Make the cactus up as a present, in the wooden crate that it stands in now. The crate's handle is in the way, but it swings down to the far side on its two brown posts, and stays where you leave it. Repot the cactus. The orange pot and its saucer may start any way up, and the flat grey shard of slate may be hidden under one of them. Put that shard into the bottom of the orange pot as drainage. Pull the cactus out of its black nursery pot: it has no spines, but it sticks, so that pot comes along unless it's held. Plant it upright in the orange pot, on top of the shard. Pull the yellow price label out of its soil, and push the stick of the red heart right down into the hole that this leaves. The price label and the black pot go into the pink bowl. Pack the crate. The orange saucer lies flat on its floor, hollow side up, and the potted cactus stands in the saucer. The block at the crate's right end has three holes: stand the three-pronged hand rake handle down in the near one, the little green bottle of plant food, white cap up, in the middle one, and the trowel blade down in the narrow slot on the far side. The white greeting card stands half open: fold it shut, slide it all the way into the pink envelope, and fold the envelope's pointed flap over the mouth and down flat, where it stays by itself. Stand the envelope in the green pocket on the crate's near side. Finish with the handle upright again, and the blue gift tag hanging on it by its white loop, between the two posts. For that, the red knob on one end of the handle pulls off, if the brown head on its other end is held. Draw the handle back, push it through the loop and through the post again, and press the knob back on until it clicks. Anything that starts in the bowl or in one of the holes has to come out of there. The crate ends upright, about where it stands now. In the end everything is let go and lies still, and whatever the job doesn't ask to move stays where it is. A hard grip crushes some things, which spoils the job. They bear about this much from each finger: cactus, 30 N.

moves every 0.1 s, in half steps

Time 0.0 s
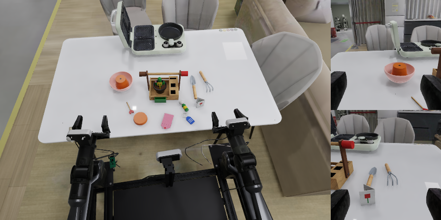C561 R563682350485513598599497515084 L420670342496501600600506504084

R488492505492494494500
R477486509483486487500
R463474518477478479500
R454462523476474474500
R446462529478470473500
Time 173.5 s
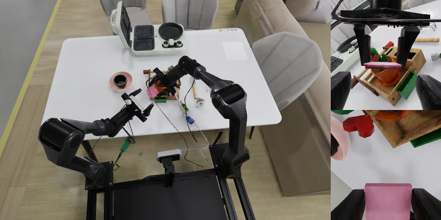C561 R482692384433574497562552441048 L476682374557521580563551442072

hold
L511504517
L520506529500500498500
L520508527
L518512525
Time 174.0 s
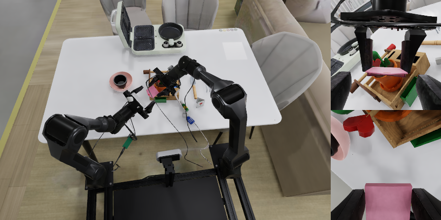C561 R482692384433574497562553441048 L478681378557519580563551442072

L517512521496502500500
L519512521
L517512517
L513512513
L513512511
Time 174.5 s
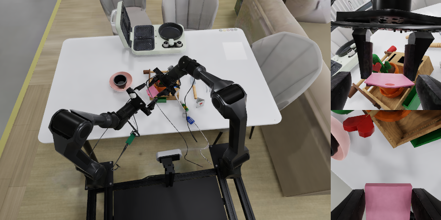C561 R482692384433574496562552441048 L481682382557519580564551442072

L513512511
L515514511
L511514509
L508512503
L504510500
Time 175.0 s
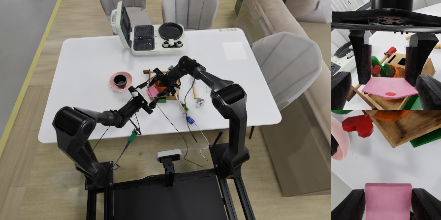C561 R482692384433574496562552441048 L483683384558519579563551442072

L504510498
L502510498
L502510498498500502467
L502508498498500502467
L500506498498500500481
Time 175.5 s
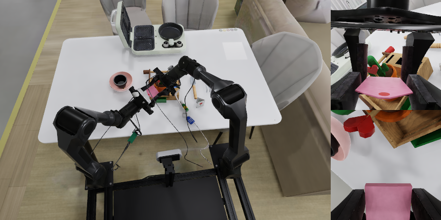C561 R482692384433574497561553441048 L484683384558520579563550441050

L498502500500498500491
L498502500500498500491
L498502500500500500491
hold
hold
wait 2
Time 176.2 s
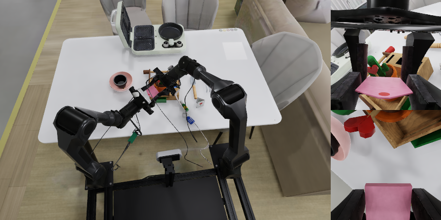C561 R482692384433574497561553441048 L484683384558520579563551441050

R500500500498500500515
R500500500498500500515
R500500500500500500510
hold
hold
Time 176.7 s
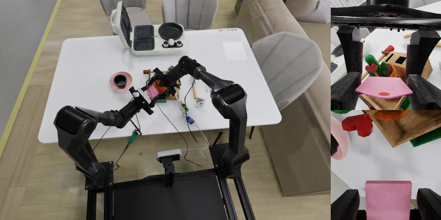C561 R482692384433574496562552441061 L484684384558520579563550441050

hold
R516484503
R530466504
R542454503
R548448505
R546460501510496495500 L506502506488498497490
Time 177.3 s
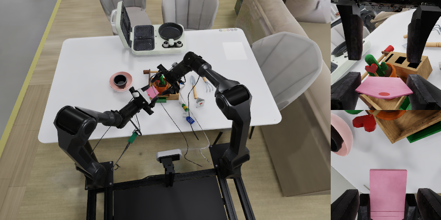C561 R488685384433574496562553442061 L484684384558521579563550440050

R542474495521492489500 L513508513478496495490
R543484491533488484500 L519510519464492492490
R549492487539486480500 L523508523459490489490
R549496489543486479500 L525508520455488489490
R549496493545486479500 L523506517455486489490
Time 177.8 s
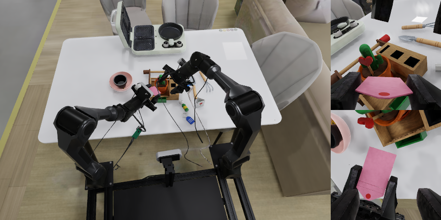C561 R498681380441581508572556460061 L486688389554536576571530436050

R546496495545486479500 L519502511457484489490
R548496497548486477500 L515498509457482489490
R548496499548486477500 L512494505458480491490
R548498501548484477500 L510492503458478491490
R548496505550484477500 L506488498458476493490
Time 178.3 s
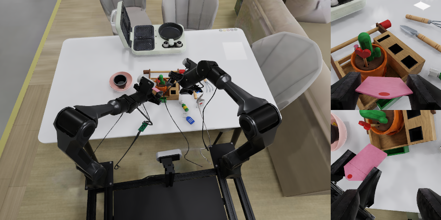C561 R508678376450583525583554486061 L487690392546554570581506442050

R548496507550486475500 L502486496458472491490
R548496507552486475500 L499482492460470493490
R548494509552486475500 L497480488460470493490
R545494511552484475500 L491476483462466494490
R545492513552484475500 L489474481466468498490
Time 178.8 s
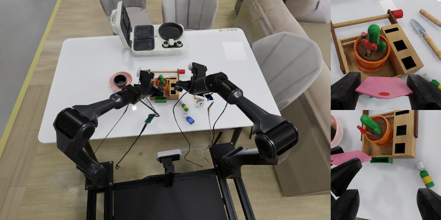C561 R518676372457579544590543510061 L486688392536569563592486463050

R545490515554484475500 L493484486466468502490
R543488515554484475500 L497494492465470508490
R541488515554482475500 L504514502465472518490
R539486515552482475500 L506534506464476524490
R523490521541486483500 L500532500473484522490
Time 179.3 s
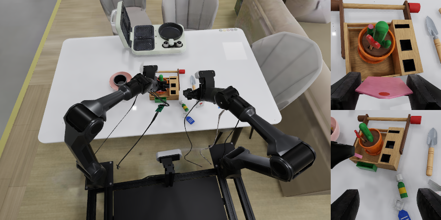C561 R528673369461569561592525531061 L488690393522582553598483486049

R519488523537488484500 L496528496477486523490
R518488525535490484500 L494522494479486523490
R520490525535490484500 L494518494481486523490
R516490527531492486500 L491514489483488521490
R514490527529494488500 L487510487485490521490
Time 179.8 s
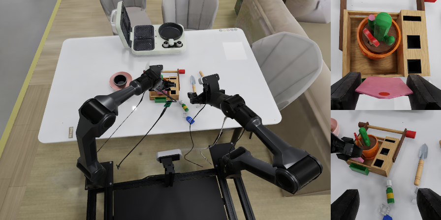C561 R533672367461562568591512541061 L490695395512589545599489496049

R512490527527494490500 L485508487487490521490
R512490527527494490500 L485508485487490521490
R510490527527494490500 L483506485487490521490
R506492526523498491500 L481502483489492519490
R502492530516500493500 L477496483491496517490
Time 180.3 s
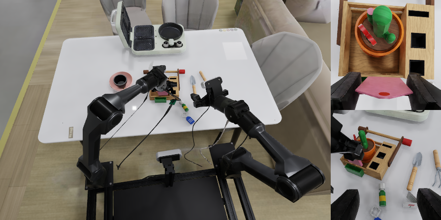C561 R536671367461557573589504545061 L491699395505591540600494502049

R500494532514500495500 L475492482493498516490
R496494532512500497500 L475488482495498514490
R496494532512500497500 L475488482495498514490
R496494532510500497500 L475490482495498514490
R496496528508500499500 L479490485495498512490
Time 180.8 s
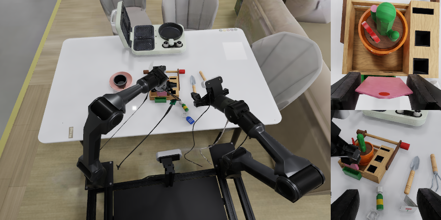C561 R536670368461555574589501545061 L490699394502592539600497503050

R497496520508500499500 L483490487497500510490
R497494514 L489490491498500506490
R498492506 L492494496
R498496502 L496498498
hold
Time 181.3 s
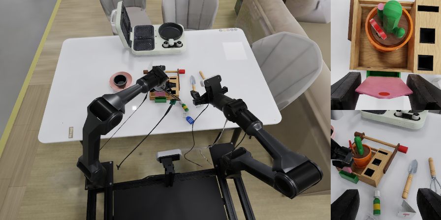C561 R536670371462553576589500545061 L488697393499593538600500503050

hold
hold
hold
L500512502
L500524506502500500490
L500528506
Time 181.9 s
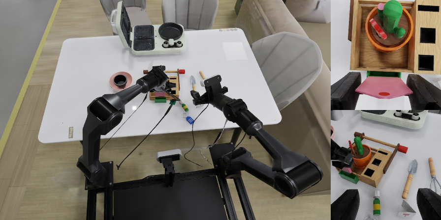C561 R536670371462553576589500545061 L488698393499593538600500503050

L502532506
L502530504
L502530502
L502530504
L502530504
